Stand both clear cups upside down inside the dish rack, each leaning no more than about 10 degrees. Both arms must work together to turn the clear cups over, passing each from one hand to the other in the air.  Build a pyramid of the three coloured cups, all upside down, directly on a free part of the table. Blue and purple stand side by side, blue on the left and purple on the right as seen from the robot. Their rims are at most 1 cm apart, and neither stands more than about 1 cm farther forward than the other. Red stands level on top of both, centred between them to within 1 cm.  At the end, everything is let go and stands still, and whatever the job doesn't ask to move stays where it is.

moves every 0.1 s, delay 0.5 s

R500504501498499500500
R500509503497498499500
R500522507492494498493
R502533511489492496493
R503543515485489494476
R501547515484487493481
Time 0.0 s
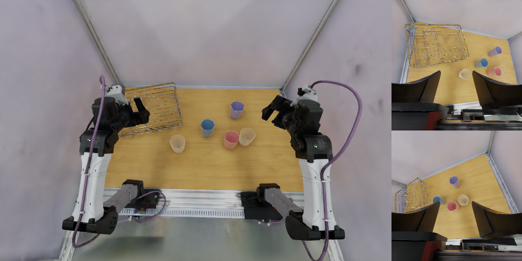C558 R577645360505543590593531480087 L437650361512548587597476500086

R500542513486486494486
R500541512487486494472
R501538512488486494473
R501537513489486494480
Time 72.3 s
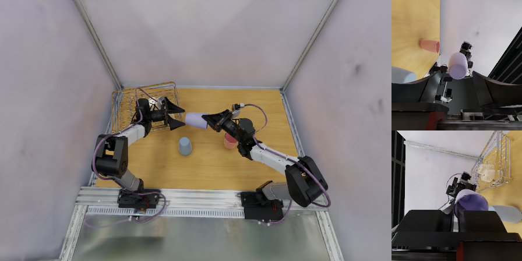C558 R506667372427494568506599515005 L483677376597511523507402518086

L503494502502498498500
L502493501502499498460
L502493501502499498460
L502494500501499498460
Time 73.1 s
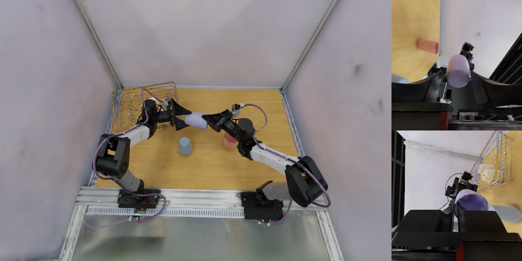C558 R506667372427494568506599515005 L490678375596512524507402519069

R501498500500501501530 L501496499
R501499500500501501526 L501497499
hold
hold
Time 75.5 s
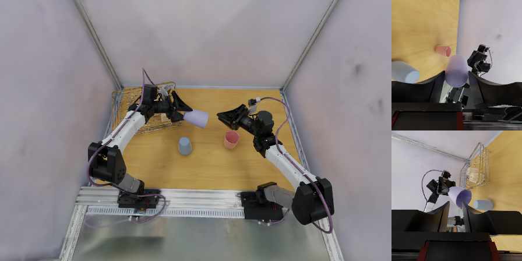C558 R525666372427511568528595515034 L489671376585545529545411507062

R533549490489491467500 L505524491503496535490
R535547491489491467500 L502526493502495536490
R534543491490492467500 L498528495502495536490
R534541491490492467500 L496530496503495537490
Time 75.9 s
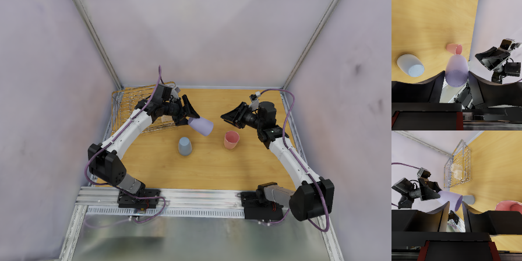C558 R531672373432535564554583512034 L495673369569565532568427502062

R532537489490492467500 L493536496503496537490
R531534490490492467500 L491541498504495537490
R527530489490492468500 L489549499504495535490
R524528488490492469500 L488552501504495533490
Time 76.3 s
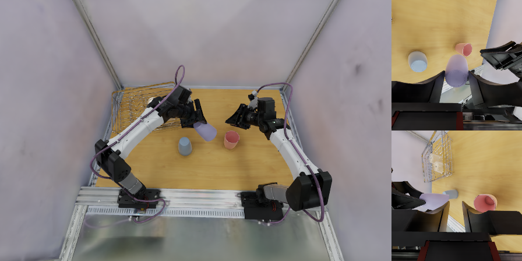C558 R538682374441557557575566511034 L502675365549579537585448499062

R519523487491493475500 L487541502504495526490
R518521488491494477500 L487537503503496520490
R517519489491495479500 L486533503502496515490
R514517490492495481500 L486533502502497513490
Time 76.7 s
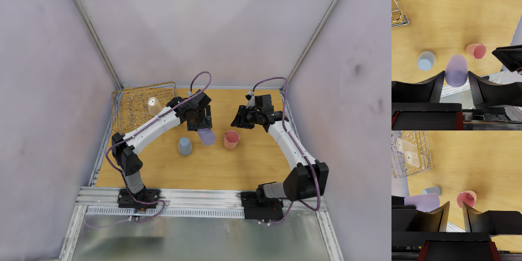C558 R547690375458574552590542511034 L506683363524588541597475497062

R512515489492496484500 L489533501501497511490
R511515489493497487500 L492532500500498509490
R510513490493497490500 L494528501500498507490
R508513491494497491500 L493526501500498507490
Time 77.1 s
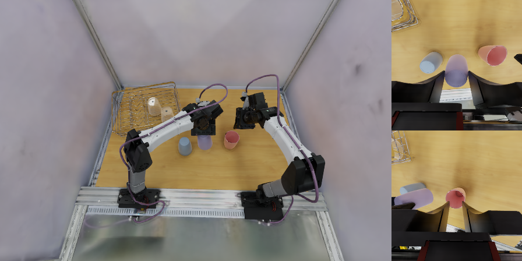C558 R551695374474584547597522514034 L507694362506589544600495498062

R507514490493497492500 L492525501500499507490
R506514489493497493500 L492525500500499507490
R506513489493497494500 L492522500500499507490
R506513489494498495500 L492521500500499507490
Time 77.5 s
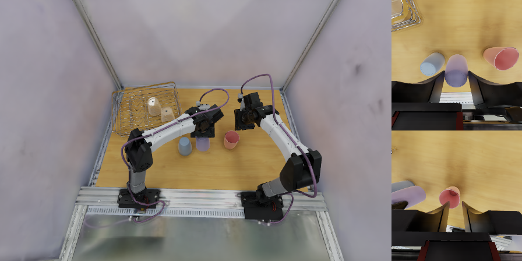C558 R553698374484588545598510516034 L505700363501589545600499499062

R506515489494498496500 L492521500500499507490
R505514489493498497500 L491521499499499507490
R504514488493497497500 L490519498499499507490
R504514488493497497500 L491516498499499507490
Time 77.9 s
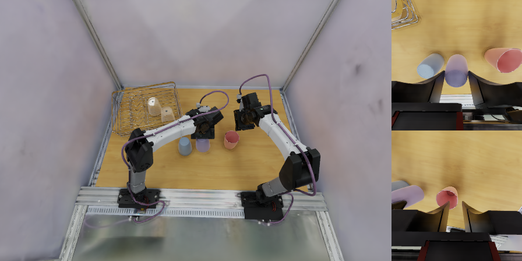C558 R554699375488589545599505516034 L505703363501589546600500499062

R504514488493497497500 L491515498499499507490
R504514488493498497500 L490515498499499507490
R504514488493498497500 L490515498499499507490
R504513488493498498500 L491514498499499507490
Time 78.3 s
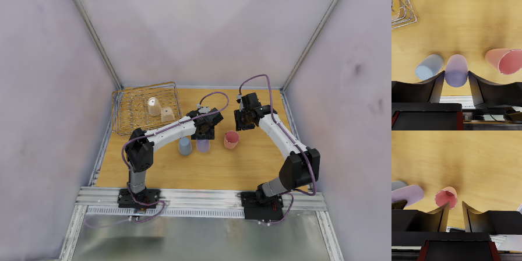C558 R554700375489589545599504516034 L506705363501589546600499500062

R503511490494499498500 L494510499499499505490
R502506492496499499500 L496504499500499503490
R500502495 L496500498
R500500498 L497498498
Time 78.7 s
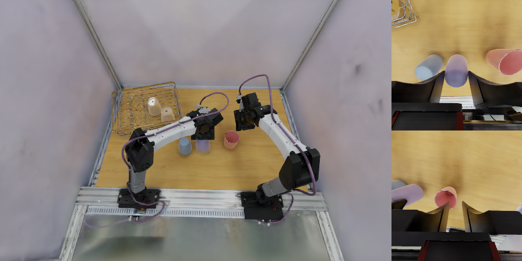C558 R555700375489589544598503517034 L505706363500589546600500500062

L497498498
L498498498
L499498499
L499498499
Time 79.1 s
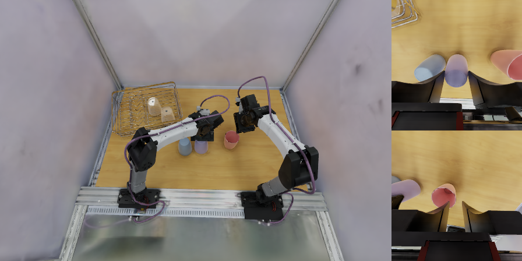C558 R555703372491591540598502518034 L504709363496589546600505500062

L500498500
L500498500
L500497500
L500498500
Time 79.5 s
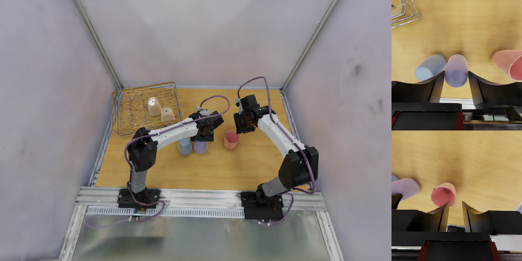C558 R555703372491592539598502518034 L504710363495589546600506501062

L500498500
L501498500
L500498500
L501498500
L500498500
L500498500
L500498500
L500498500
R499499501 L500498500499500500490
R498507501 L498501500
R497514502 L498504500
R497524502 L497508500498500501490
R496529503 L497511500
R496528505 L499510500
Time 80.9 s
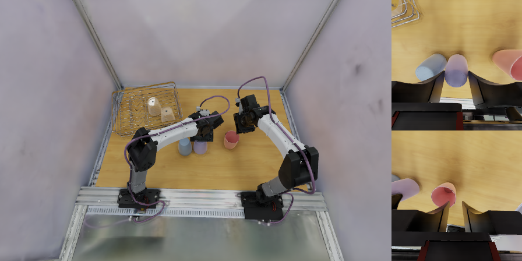C558 R555703372490592539598503519034 L503709363494589546600506501062

R495525507 L501510501
R496518507 L503508503
R496512507 L505506504
R497507506 L505504503
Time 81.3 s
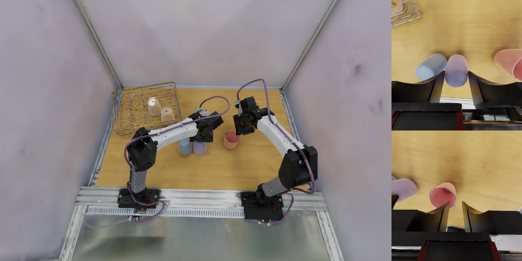C558 R555707371490592538598503519034 L502710362493589545600507501062

R497505505 L504503503
R498506502 L504503503
R498506501 L504503503
R498506500499501500466 L503503503500500499514
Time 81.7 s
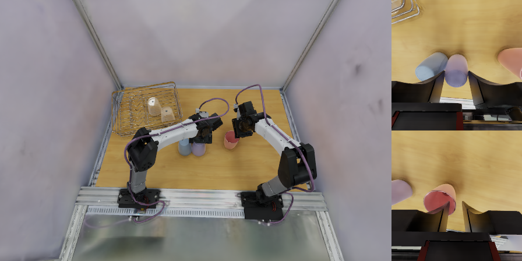C558 R555714371490592538598503519034 L501712361492589544600509501062

R499505500499501500466 L502503502499500500513
R500504500500501500478 L501504501499500500513
L501504500
R500502500 L501503501
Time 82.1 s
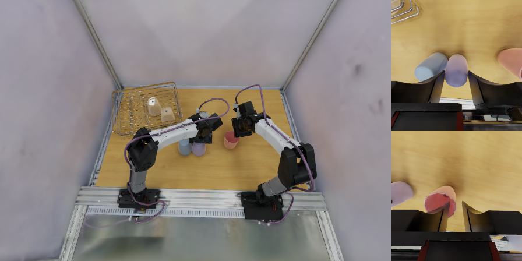C558 R555714372490591540598503519034 L502713362492589544600508501062

L500503501
L499503501
R500495500 L500496501
R500489500 L500490500
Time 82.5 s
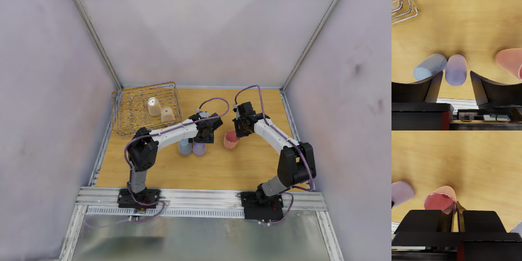C558 R554715372490591539598503519004 L503712362494589545600507501074

R500476500 L500475500
R500463500500500501496 L500462499
R498455501501501504496 L498454498
R497452502502501508496 L495453496
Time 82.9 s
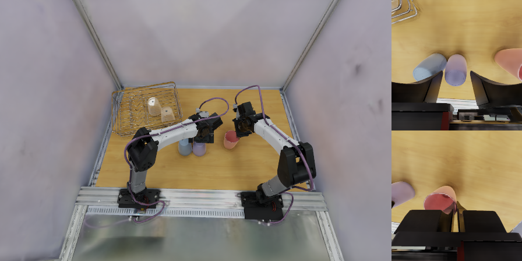C558 R554715372490591539598503519004 L503713362494589544600506501074

R496462497501501513496 L491463494497501502500
R495469494501501517496 L488473493496502500500
R494473495502502522496 L485485493496503494500
R490475497504502526496 L485488495497504488500
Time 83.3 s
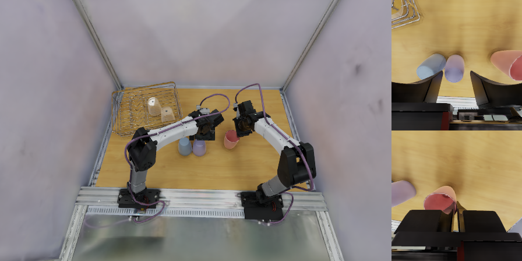C558 R554712372490592538598503518004 L504705364496589546600504501074

R484477497504502529496 L486485497499506480500
R480480498505501530496 L491479501502507473500
R474476501506501531496 L496477506504508468500
R471473503507501531496 L498478508504509467500
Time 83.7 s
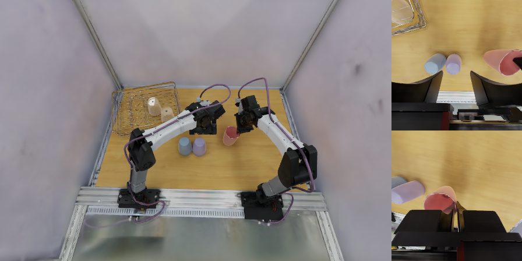C558 R553705373482591538598512517004 L505695364498589545600502501074

R467468504508501532496 L499478510504510466505
R465465505508501532496 L499477510505511466505
R462462505508501532496 L496475510505512466505
R460460506508502532496 L494472510506513465500
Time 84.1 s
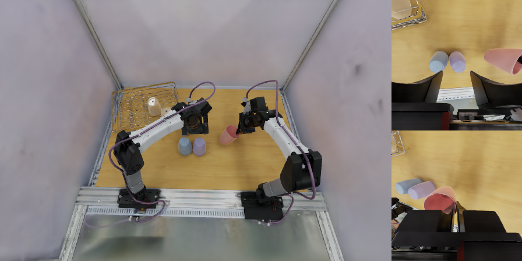C558 R551703371464585539593534512004 L497694363511591541599488501074

R459459505509502532496 L492469510507513465500
R458458504509501533496 L490468510507514465500
R459457504510500533496 L491468507508514465506
R461456506510501533496 L492467505508515465506
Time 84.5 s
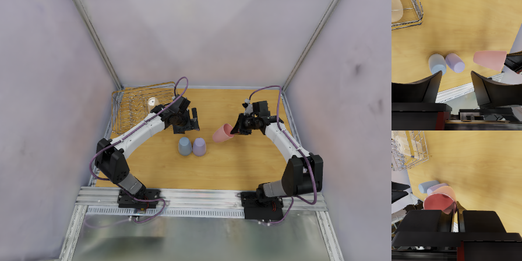C558 R543701371445572542582556509004 L490692367536584540592461500079

R464457506511501533496 L493468502508515465505
R466456506511501533496 L494466501509515465500
R469457506512501533496 L496468500509514465500
R470459507512501532496 L498471498507514465500
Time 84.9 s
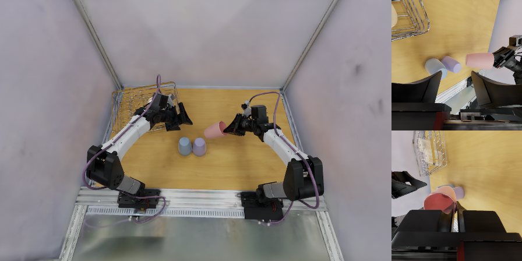C558 R533698371431556547565575506004 L482689373560570539576435499081

R471463507511501530496 L505475497506514467500
R474465506511501527496 L509477496506513470500
R480463507512502522496 L510478494506511475500
R485463508512503518496 L510477493507510480500
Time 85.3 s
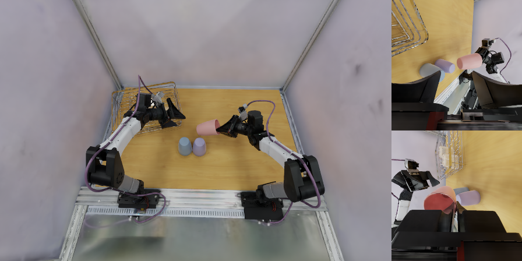C558 R523695371421535551544590505004 L476684377579548538554416493086

R489466508512503515496 L508478493507508484500
R490471507511503512496 L508481493507507487500
R491477506509503510496 L508486492505506489500
R493480505508503508496 L508489492504506490500
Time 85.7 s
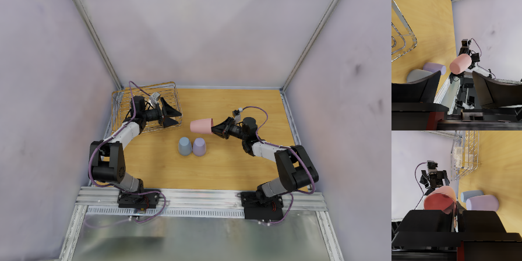C558 R514694372416516551521598505004 L476682378592523533527404491086

R493480504507503508496 L507491492504505491500
R494482504507503508496 L508492491503505492500
R496483504506503506496 L508493490503505494500
R499484504506502505496 L507494490503504496500
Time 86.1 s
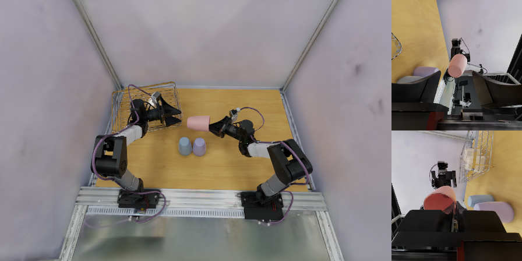C558 R510690373415503553510599509004 L477679379595507530512401487086

R501484504506502504496 L506495490503504498500
R502484504507502503496 L506498491502503499500
R502486504506502502496 L506500492501503500500
R502487504506502502496 L505501493
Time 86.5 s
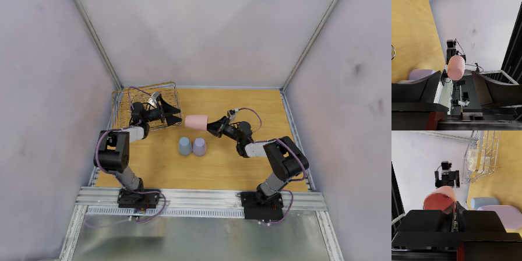C558 R507689373416498554505599510004 L477677379596499529503401486086

R501488503505502502496 L503500496
R501489503505501502496 L500500498
R501491502503501501496
R500494502
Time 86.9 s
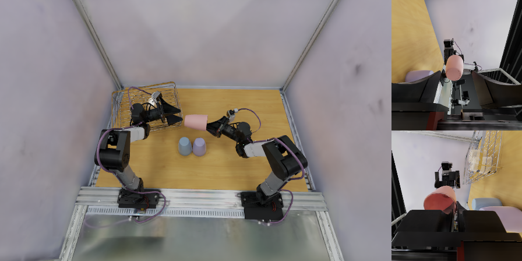C558 R507688373416497554503599511004 L478676378596496528501401484086

R500496501
R500496501
R500496501
R499496500
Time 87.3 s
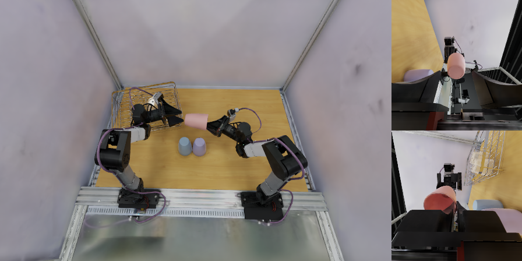C558 R507686374417494555502599514004 L479676377597496526500401484086

R499496500
R499496500
R500497501
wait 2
R500503500
R500503500
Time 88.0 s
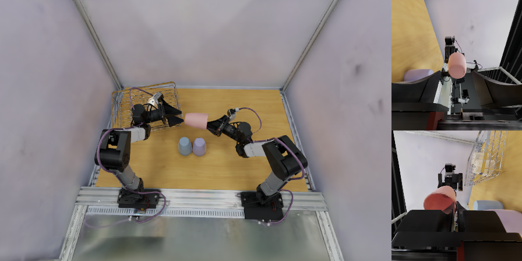C558 R507685374417493555501599515004 L479676377597496526500401484086

hold
hold
hold
hold
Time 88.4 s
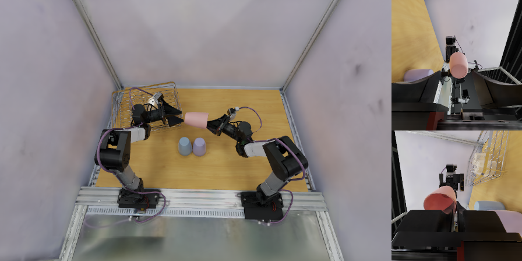C558 R507684374417492555501599515004 L479676377597496526500401484086

hold
L507499499
L513499498
L520498496
